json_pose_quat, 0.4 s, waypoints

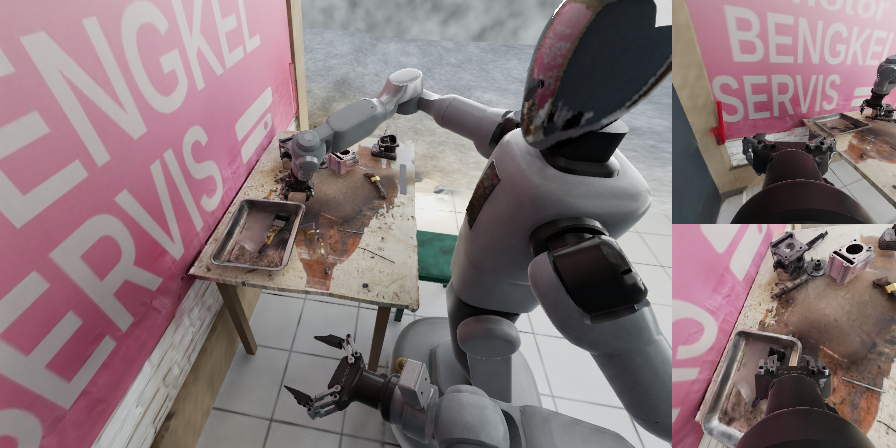R 597 -261 106, 27 -32 -91, -94 -28 -18, 60. L 413 317 222, 91 -27 -30, -29 -96 -2, 101. Camera 304 545 803, 13 -71 -69, -98 -19 0
{"right": {"position": [0.597, -0.261, 0.106], "rotation": [0.043, 0.774, -0.596, 0.210], "gripper": 0.060}, "left": {"position": [0.413, 0.317, 0.222], "rotation": [0.080, 0.796, -0.124, 0.587], "gripper": 0.101}}

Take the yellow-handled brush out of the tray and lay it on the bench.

{"right": {"position": [0.657, -0.226, 0.070], "rotation": [0.069, 0.681, -0.717, 0.130]}}
